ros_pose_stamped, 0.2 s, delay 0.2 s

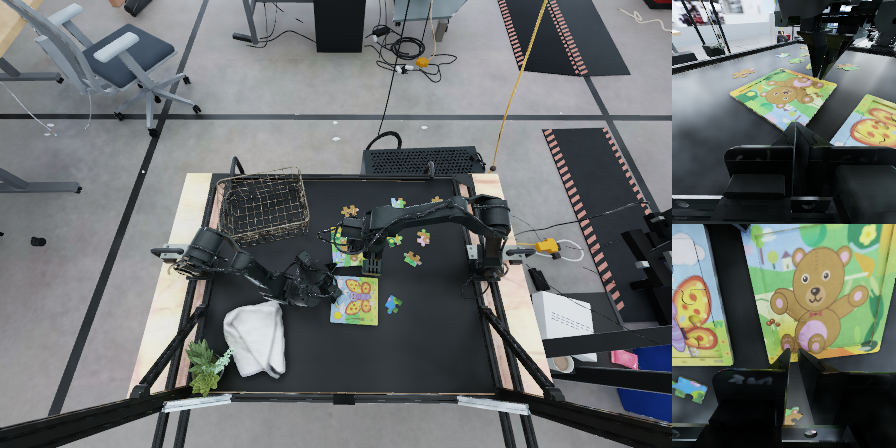R 53 -101 28, 0 1 -100, 100 -9 0, 9. L 11 25 13, 62 -68 -39, -74 -68 0, 0. Camera -247 14 910, 42 0 -91, 0 -100 0
right_pose: {position: {x: 0.0533, y: -0.1008, z: 0.0276}, orientation: {x: -0.740, y: -0.673, z: -0.001, w: 0.003}}
right_gripper: {position: 0.0094}
left_pose: {position: {x: 0.0114, y: 0.0250, z: 0.0128}, orientation: {x: 0.763, y: -0.335, z: 0.506, w: 0.223}}
left_gripper: {position: 0.0000}

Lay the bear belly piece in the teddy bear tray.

right_pose: {position: {x: 0.0800, y: -0.1990, z: 0.0395}, orientation: {x: -0.951, y: -0.309, z: 0.004, w: 0.005}}
right_gripper: {position: 0.0460}
left_pose: {position: {x: 0.0114, y: 0.0250, z: 0.0129}, orientation: {x: 0.763, y: -0.335, z: 0.506, w: 0.223}}
